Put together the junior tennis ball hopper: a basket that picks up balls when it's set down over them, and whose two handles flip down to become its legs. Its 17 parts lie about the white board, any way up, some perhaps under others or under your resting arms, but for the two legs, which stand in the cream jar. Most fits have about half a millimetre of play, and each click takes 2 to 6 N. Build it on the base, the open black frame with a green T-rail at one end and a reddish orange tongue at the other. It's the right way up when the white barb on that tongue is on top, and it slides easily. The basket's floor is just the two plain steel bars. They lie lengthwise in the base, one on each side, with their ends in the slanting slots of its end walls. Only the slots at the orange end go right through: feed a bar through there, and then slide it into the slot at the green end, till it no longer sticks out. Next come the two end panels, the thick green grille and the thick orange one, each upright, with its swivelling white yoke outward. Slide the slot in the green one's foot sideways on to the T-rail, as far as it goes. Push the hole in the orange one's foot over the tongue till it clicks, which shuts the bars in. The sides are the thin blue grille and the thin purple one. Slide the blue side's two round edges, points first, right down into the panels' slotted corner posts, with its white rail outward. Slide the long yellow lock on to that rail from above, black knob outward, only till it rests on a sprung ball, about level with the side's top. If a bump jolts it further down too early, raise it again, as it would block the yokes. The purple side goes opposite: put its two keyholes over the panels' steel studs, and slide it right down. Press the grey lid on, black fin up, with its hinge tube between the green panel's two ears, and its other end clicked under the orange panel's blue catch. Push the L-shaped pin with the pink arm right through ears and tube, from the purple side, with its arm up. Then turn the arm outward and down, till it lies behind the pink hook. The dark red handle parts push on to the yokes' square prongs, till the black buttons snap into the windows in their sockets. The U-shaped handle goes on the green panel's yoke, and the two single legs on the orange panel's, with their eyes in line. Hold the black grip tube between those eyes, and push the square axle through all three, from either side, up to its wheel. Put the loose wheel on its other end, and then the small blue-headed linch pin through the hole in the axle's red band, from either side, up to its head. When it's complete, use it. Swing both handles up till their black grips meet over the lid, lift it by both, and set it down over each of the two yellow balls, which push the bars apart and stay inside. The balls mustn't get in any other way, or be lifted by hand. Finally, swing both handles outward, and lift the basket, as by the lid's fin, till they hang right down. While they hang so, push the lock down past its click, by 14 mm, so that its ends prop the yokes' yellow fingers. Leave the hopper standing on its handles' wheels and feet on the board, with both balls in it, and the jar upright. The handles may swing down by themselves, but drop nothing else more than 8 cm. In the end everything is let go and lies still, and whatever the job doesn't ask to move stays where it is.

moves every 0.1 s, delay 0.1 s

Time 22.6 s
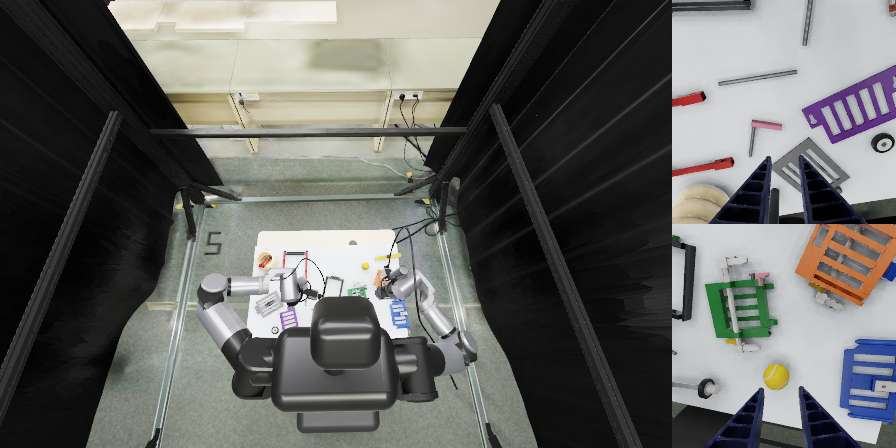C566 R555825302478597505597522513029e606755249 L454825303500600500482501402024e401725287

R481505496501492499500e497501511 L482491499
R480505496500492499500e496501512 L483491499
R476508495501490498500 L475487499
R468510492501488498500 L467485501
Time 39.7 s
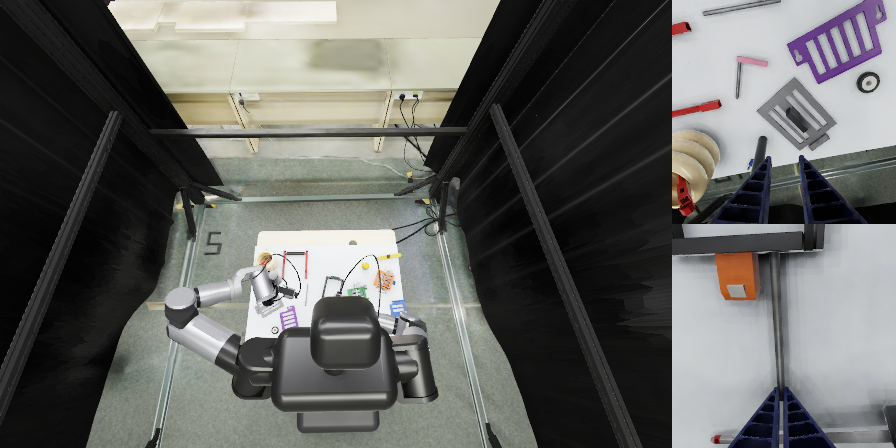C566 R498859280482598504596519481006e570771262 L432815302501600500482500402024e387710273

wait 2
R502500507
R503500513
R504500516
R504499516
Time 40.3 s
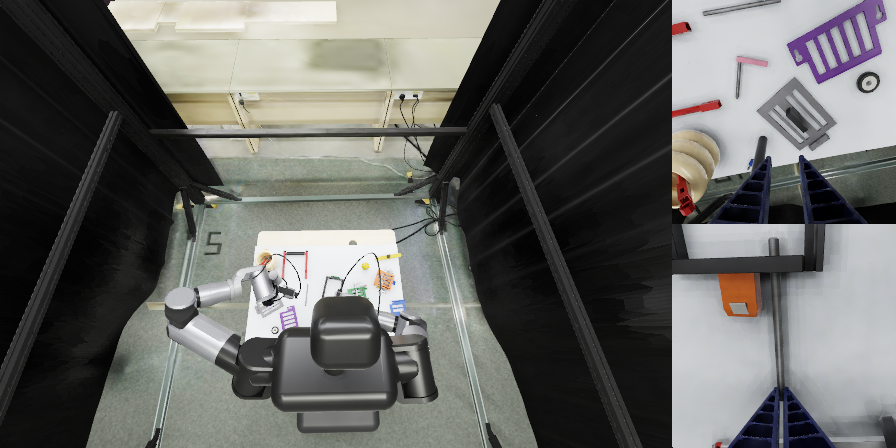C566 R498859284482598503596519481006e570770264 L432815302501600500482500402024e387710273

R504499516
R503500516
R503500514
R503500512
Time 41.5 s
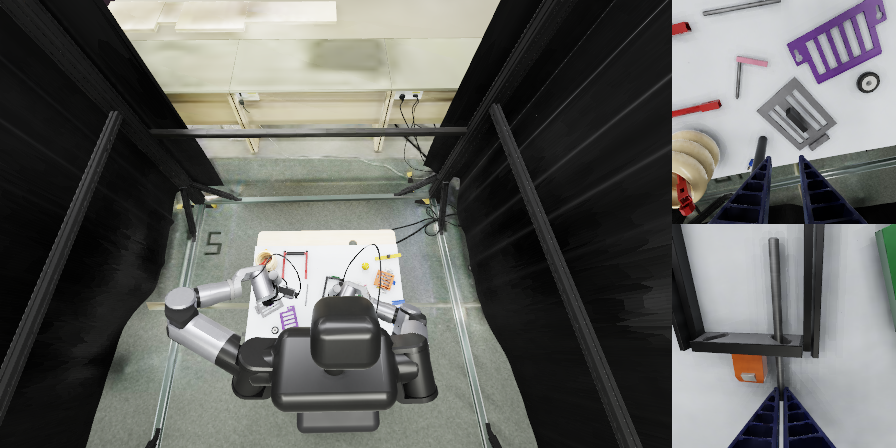C566 R501859295482598504596519481006e569768270 L432815302501600500482500402024e387710273

hold
hold
hold
R499499500500500500517
R499500500500500500517
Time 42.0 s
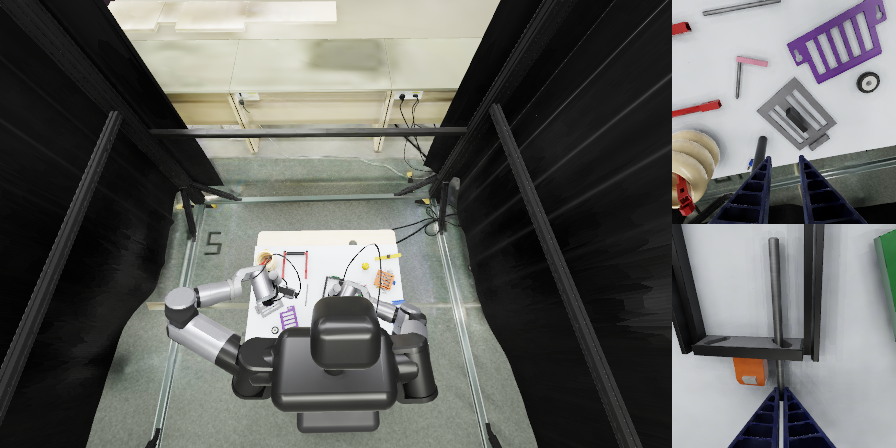C566 R501859296482598504596519481007e569768270 L432815302501600500482500402024e387710273

R499500500500500500513
hold
hold
hold
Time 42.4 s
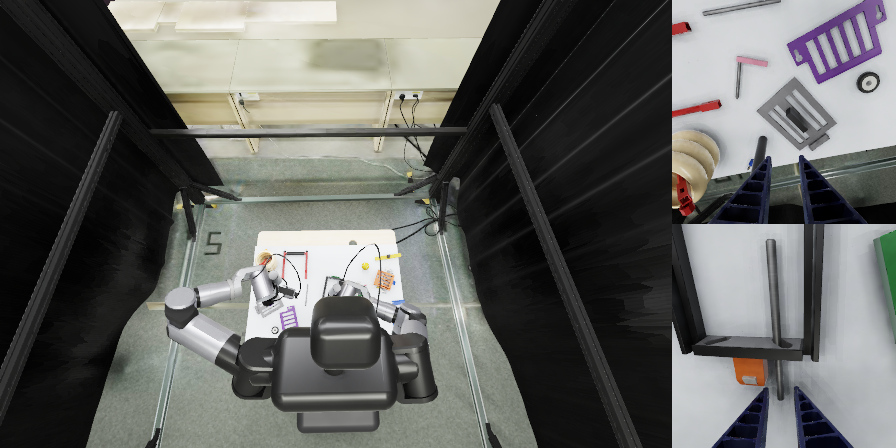C566 R501859296482598504596519481022e569768270 L432815302501600500482500402024e387710273

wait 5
R501496500
R502491500
R503484500
R504479500
R503480507503500497500
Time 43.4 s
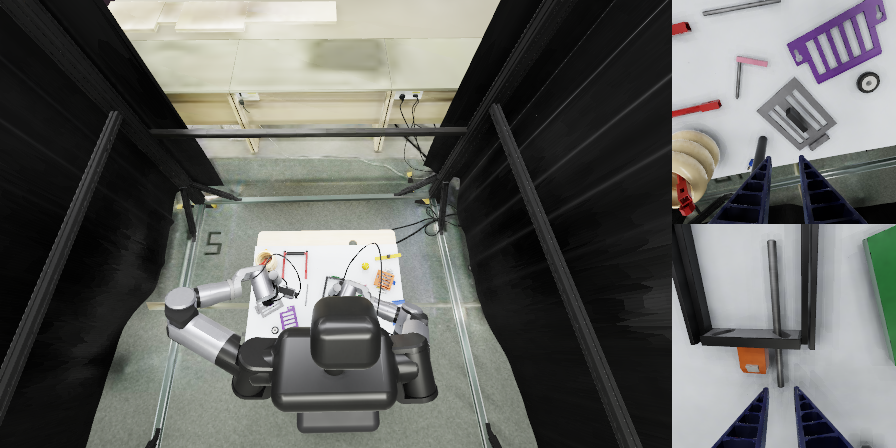C566 R502854295482598503597518481022e571767271 L432815302501600500482500402024e387710273

R503484514506500493500
R501487519507500492494
R501491521507500492494
R501494520506500492500
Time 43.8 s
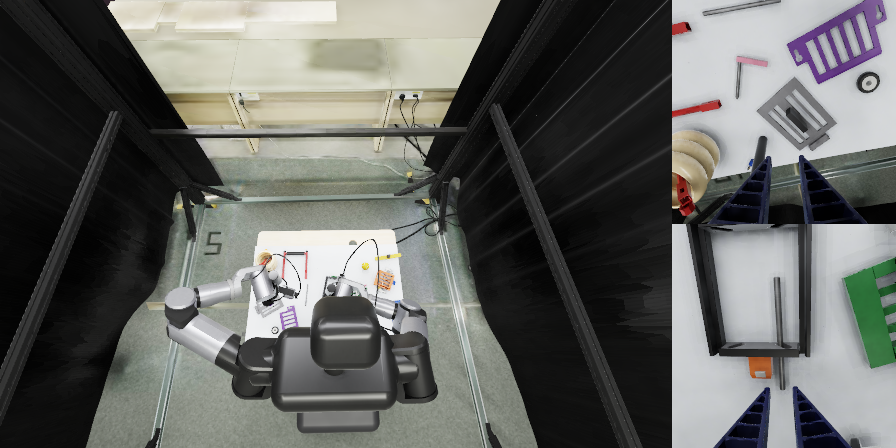C566 R503848302492599512598511482018e569766274 L432815302501600500482500402024e387710273

R501496512504500495500
R501499510504500496500
R502502510504500495500
R501502509503500495500
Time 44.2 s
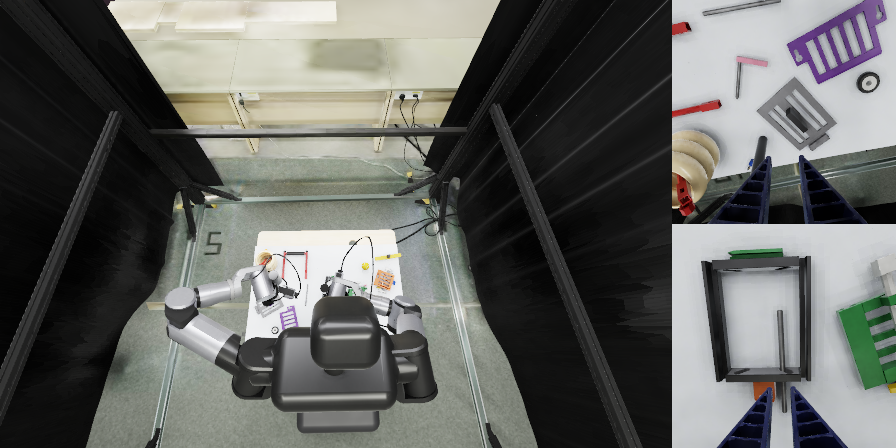C566 R503847308499598519598504482016e564765277 L432815302501600500482500402024e387710273

R502502507502500496500
R501501505502500498500
R501503503e498496507
R500506502e498495507
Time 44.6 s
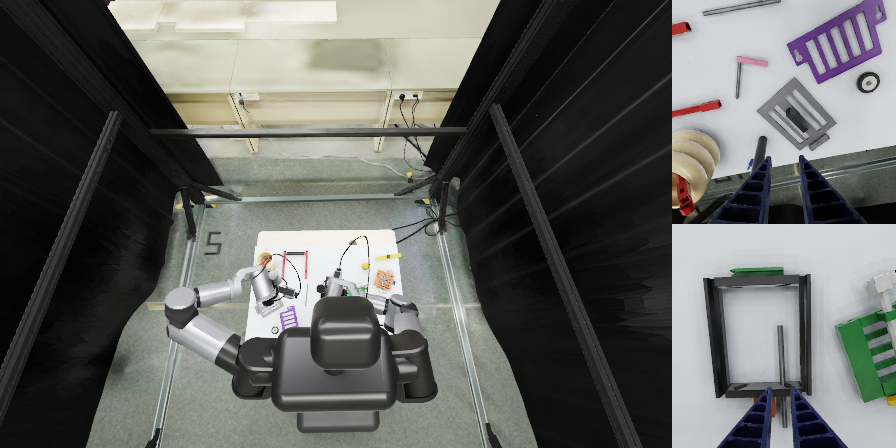C566 R503847310503597522598501482016e561765278 L432815302501600500482500402024e387710273

R503507503500500498500
R502505500
hold
hold
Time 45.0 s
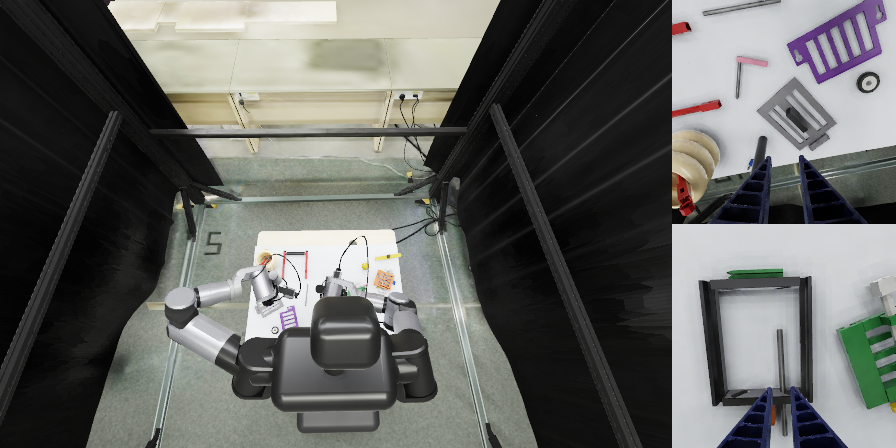C566 R504849311505597522598499481016e560764279 L432815302501600500482500402024e387710273

hold
R500503501
R500505501
R501506501500499500500
R501507501
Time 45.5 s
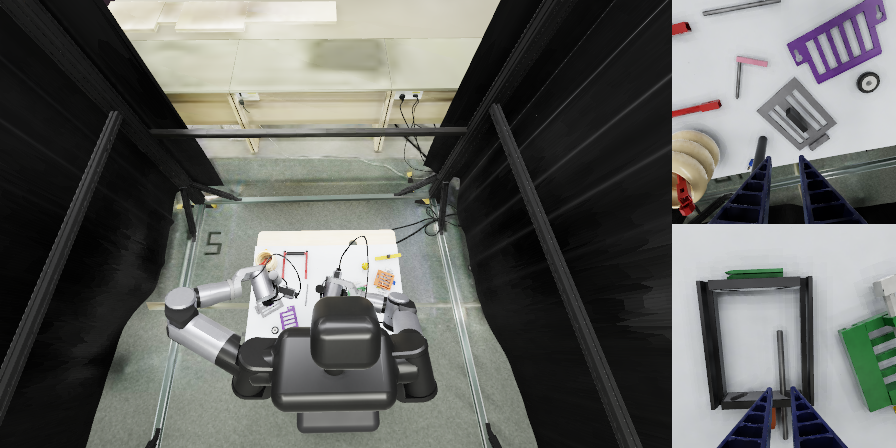C566 R504851311505597522598500481016e559764279 L432815302501600500482500402024e387710273

R501506501
R500506500
R500507501e500497504
R501506500500499500500e501496505
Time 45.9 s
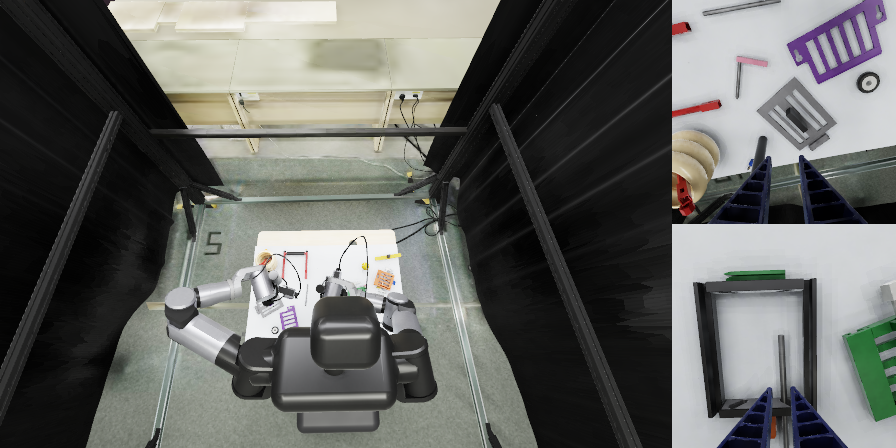C566 R503853312504597522598500482016e559764279 L432815302501600500482500402024e387710273

R503505502
R503506502
R502505501
R500505500
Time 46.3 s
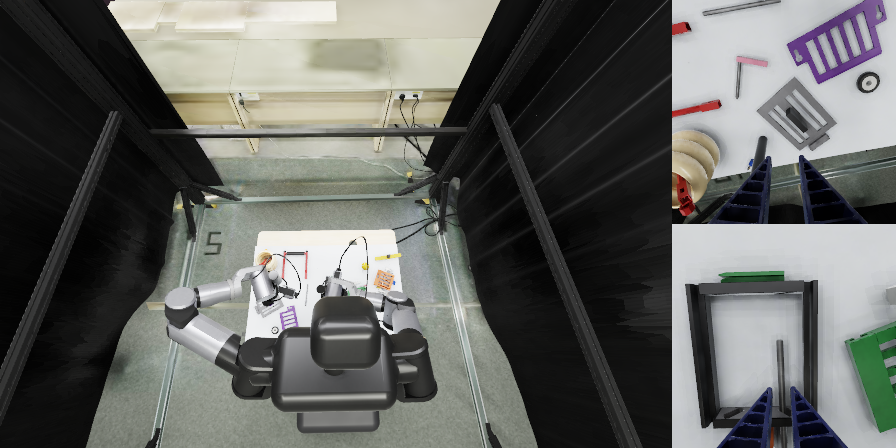C566 R504855313504597523598500482016e559763280 L432815302501600500482500402024e387710273

R500507501
R500506501
R501506500
R500506500
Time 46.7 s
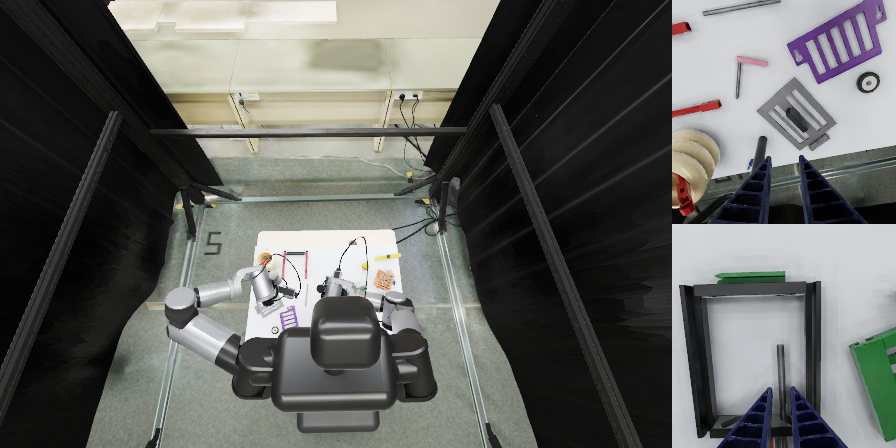C566 R504858313504597523598500482016e557763280 L432815302501600500482500402024e387710273

R501506500e499497505
R501505500e499496505
R502502502
R502501501
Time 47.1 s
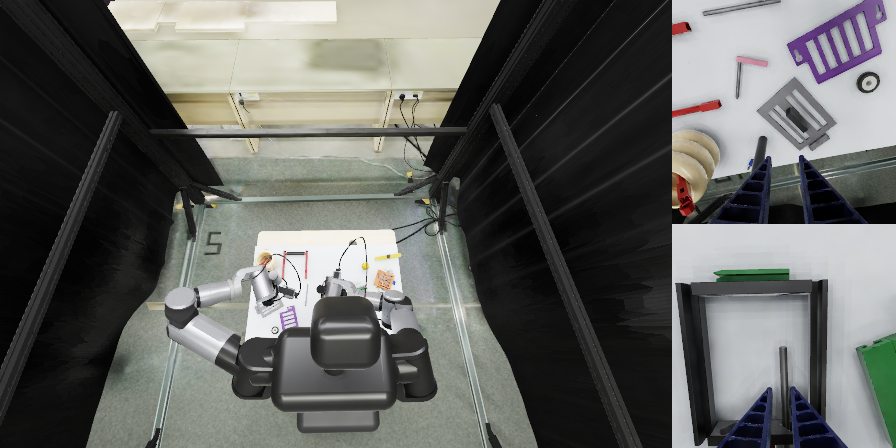C566 R503859313504597523599500483016e557762281 L432815302501600500482500402024e387710273

hold
hold
hold
hold
R501500499
R501501499
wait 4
R501500500500500500484
R501500500500500500484
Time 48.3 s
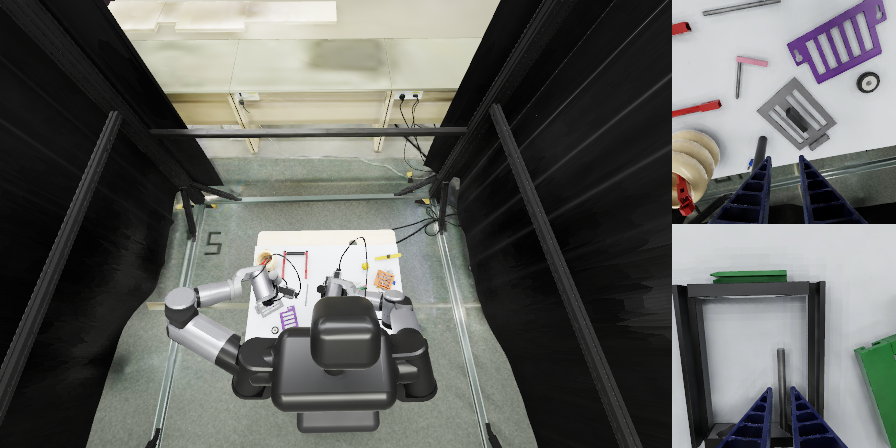C566 R504860313504597523598500483011e557762281 L432815302501600500482500402024e387710273

R501500500500500500495
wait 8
R500499500
R501498503
R502498506
R502499510501501500496
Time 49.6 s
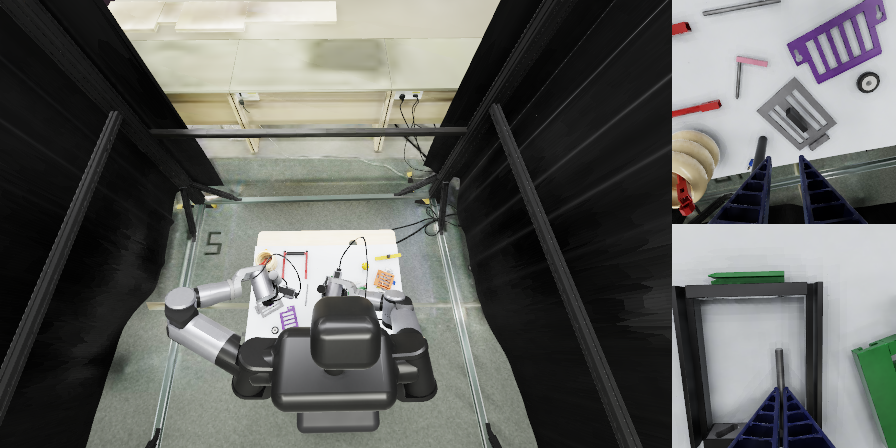C566 R504859314504597523599500483005e557762281 L432815302501600500482500402024e387710273

R502499512
R501499509502500500496
R499498507
R500499507e498494507
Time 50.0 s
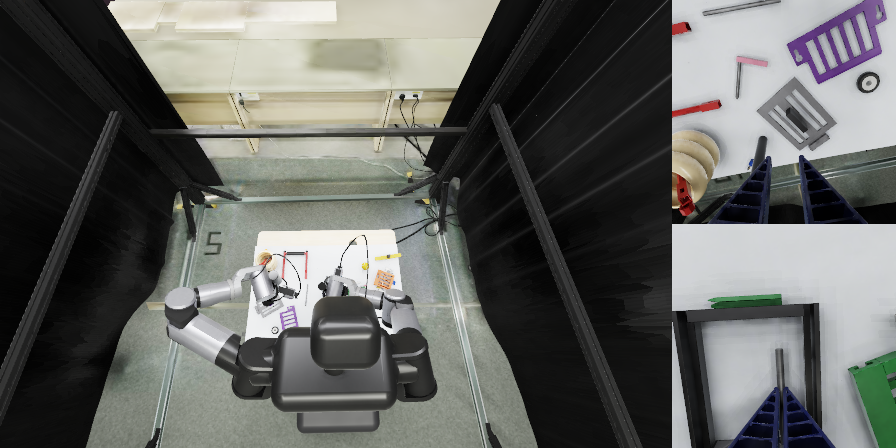C566 R505859317504597524598500482005e557761282 L432815302501600500482500402024e387710273

R501499509e498494508
R502499507501501499496
R501500505
R500499507
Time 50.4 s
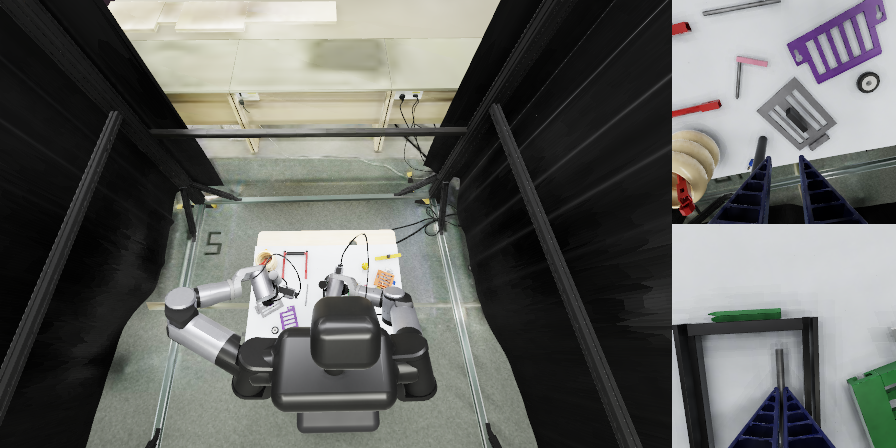C566 R506859320505597525598500482005e557760284 L432815302501600500482500402024e387710273

R500499507
R498499504
R498499501
R498498501
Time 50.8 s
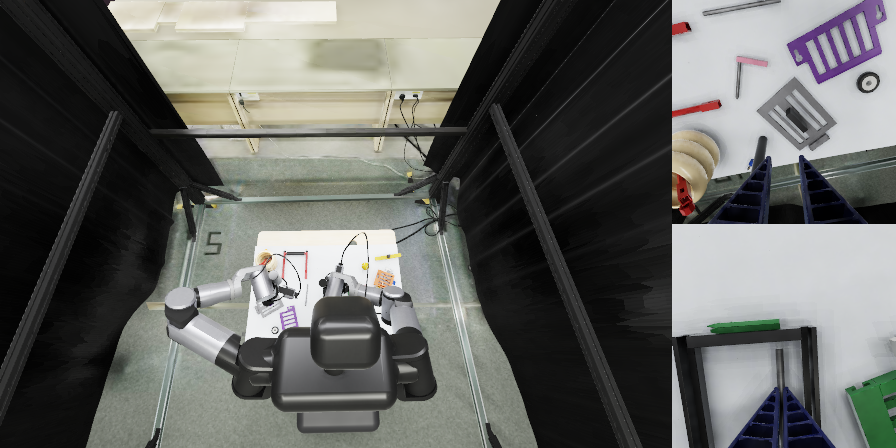C566 R507860321505597525598499482005e556760284 L432815302501600500482500402024e387710273

R498498501
R498499501
R498499501
R498499501
R498499501
R498499501
R498499500
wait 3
R499499501501499500496
R500499502501498500496
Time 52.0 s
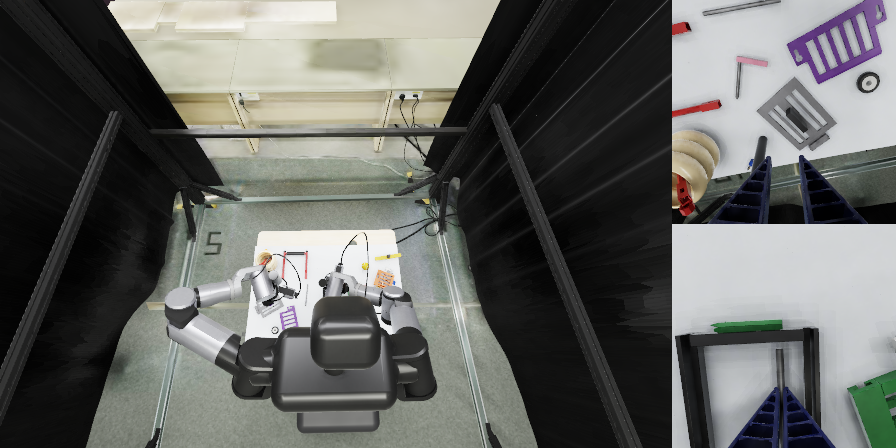C566 R506859321505597525598500482005e556760285 L432815302501600500482500402024e387710273

R501499502
R502500502
hold
hold
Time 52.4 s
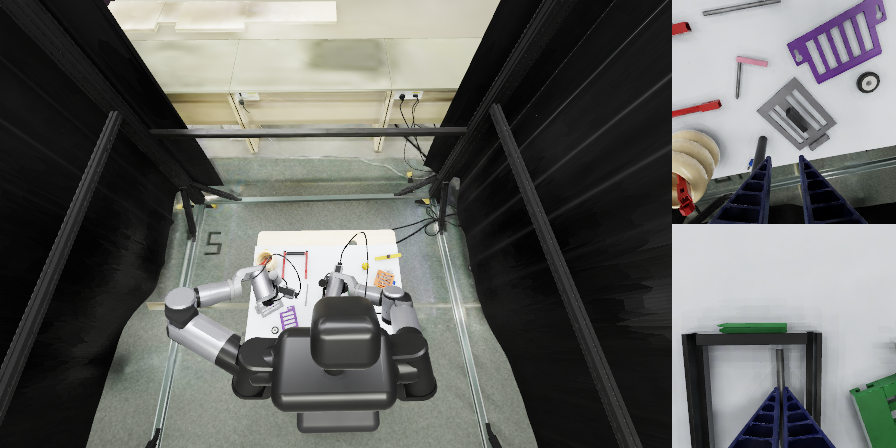C566 R506859322504597526599500483005e556760285 L432815302501600500482500402024e387710273

hold
hold
R502501500
R503501500
R503501500
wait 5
R501500498
hold
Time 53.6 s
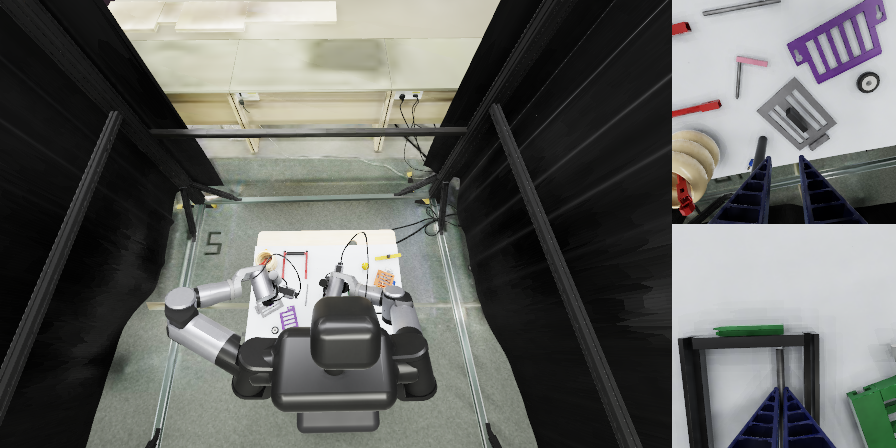C566 R506859322504597526599500483006e557760285 L432815302501600500482500402024e387710273

hold
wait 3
R499500501
hold
hold
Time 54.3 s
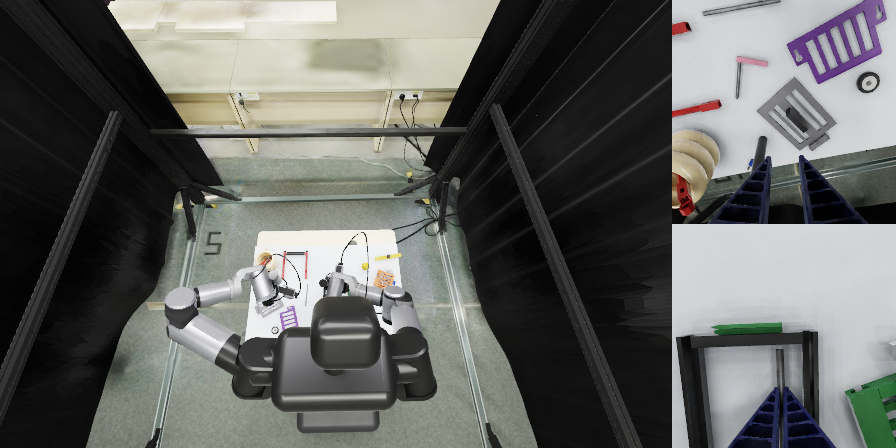C566 R507859322505597526599500483006e557760285 L432815302501600500482500402024e387710273

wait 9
R499500502
R500500503
R501500502
R501500502
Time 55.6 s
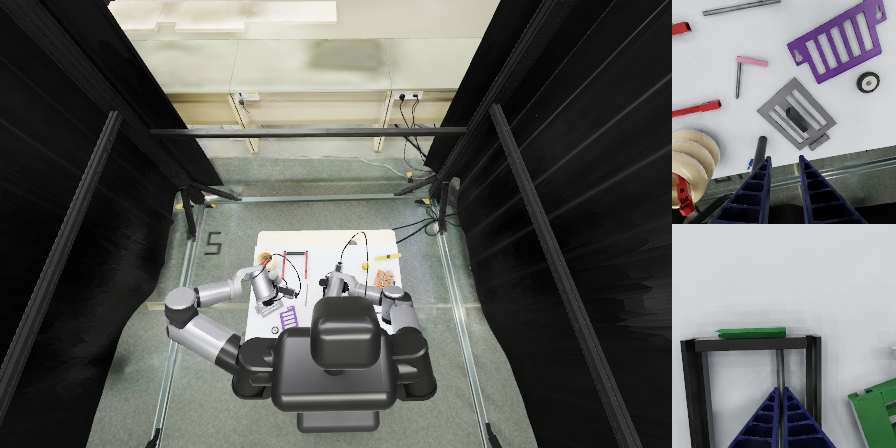C566 R506859323505596526599500484006e556759285 L432815302501600500482500402024e387710273

R501500502
R501500502
R500500502
R500500502
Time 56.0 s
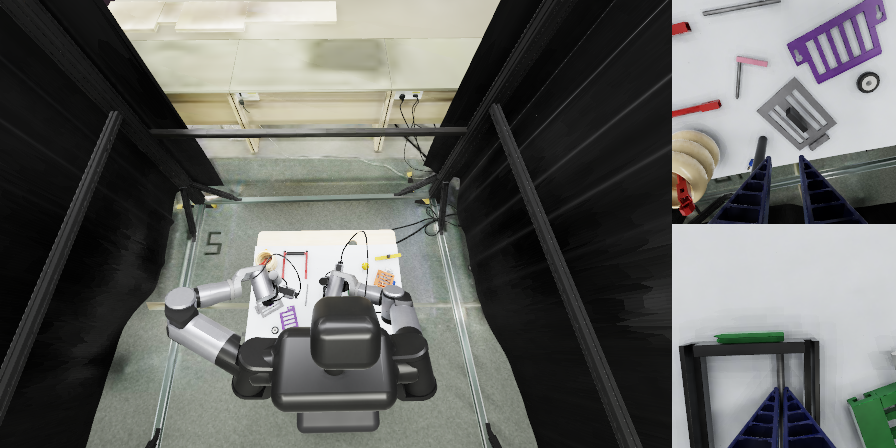C566 R507859324505596526599500483006e556759285 L432815302501600500482500402024e387710273

R500500502
R501500502e500495505
R501500502e500495506
R503501503
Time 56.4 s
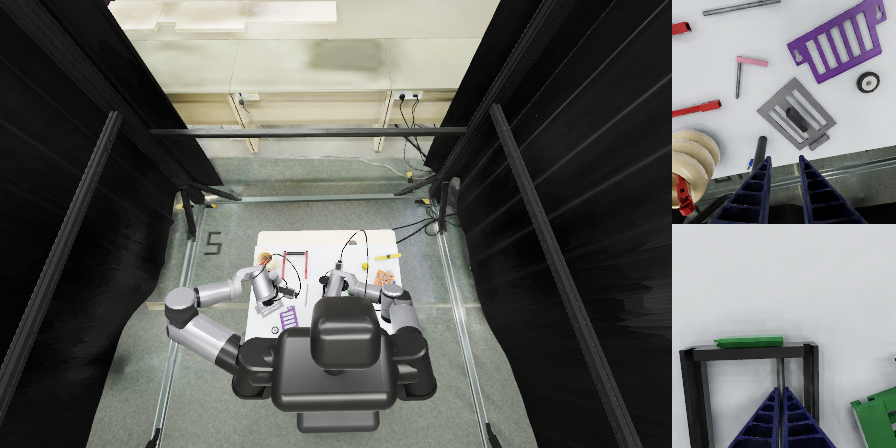C566 R506859325504597526599500484006e555758286 L432815302501600500482500402024e387710273

R503501501
R502501500
hold
hold
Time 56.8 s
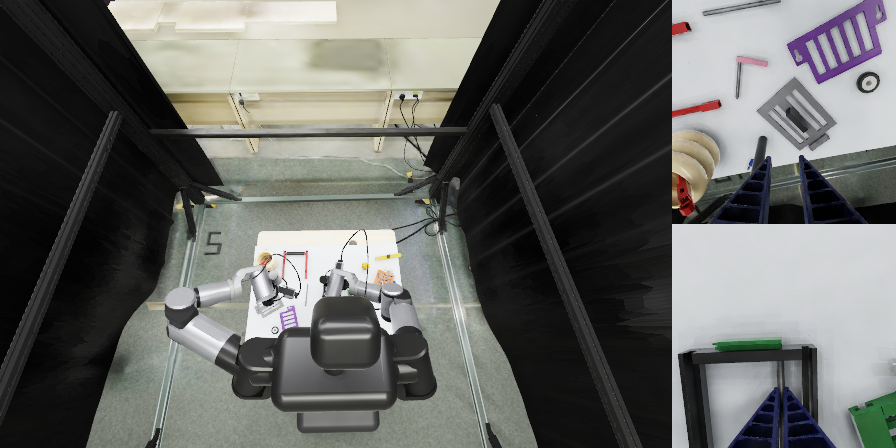C566 R507859326504596526599500483006e555758287 L432815302501600500482500402024e387710273

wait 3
R501500499500500500514
R501500499500500500511
R501500500500500500508
hold
hold
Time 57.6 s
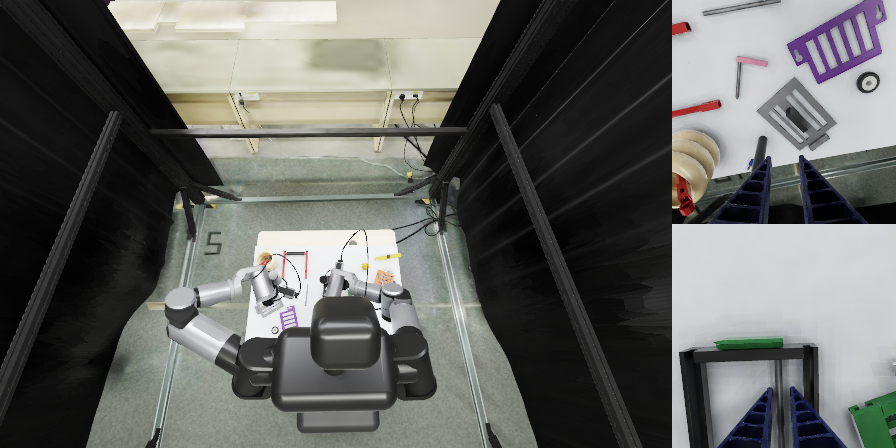C566 R507859326504596526599500484016e555758287 L432815302501600500482500402024e387710273

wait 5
L502502500500497499500
L503503500501493499500
L505505499502487498500
L508506498502484497500
L511509496501483497500
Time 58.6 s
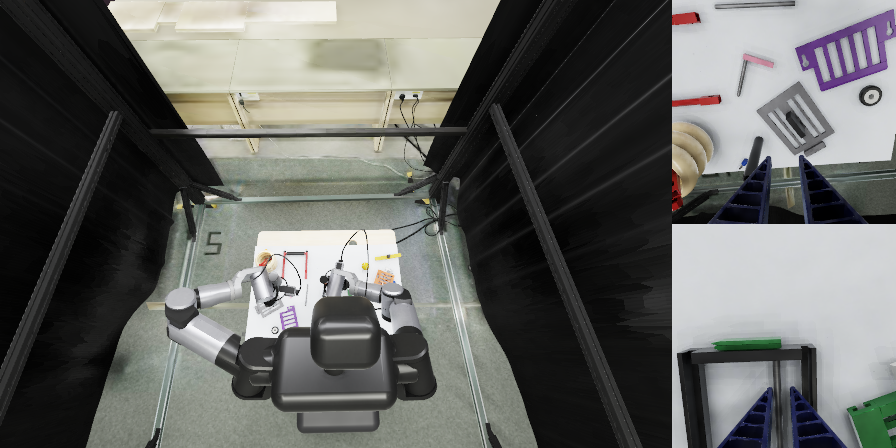C566 R507859326504596526599500484016e556758287 L433817303502600503498503400024e387711273

L513510497501483497500
L514512496502483497500
L514512496502482497500
L516513494501483497505
